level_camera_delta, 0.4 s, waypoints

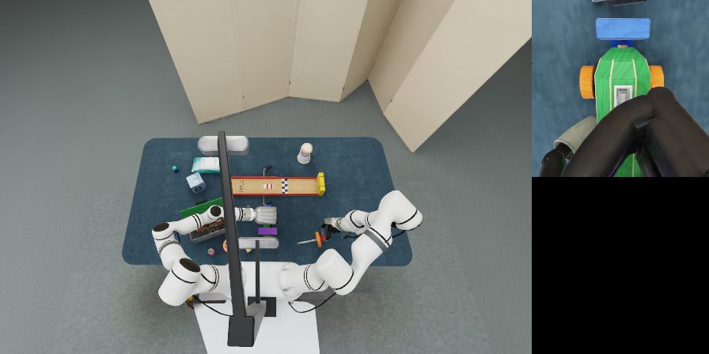R 254 1192 233, -60 57 -56, 2 71 70, 22, tips -17 97 116, -34 121 143, -32 80 87, -42 81 67, -56 83 55. L -14 1204 317, 1 100 -8, 100 -1 -1, 43, tips -3 91 124, 13 133 146, 18 80 84, 35 78 77, 50 82 63. Camera 1260, -2 90 43, 100 2 0

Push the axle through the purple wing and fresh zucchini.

R394520522493519518482t500500500m500500500 L500500500500500500481t500500500i500500500
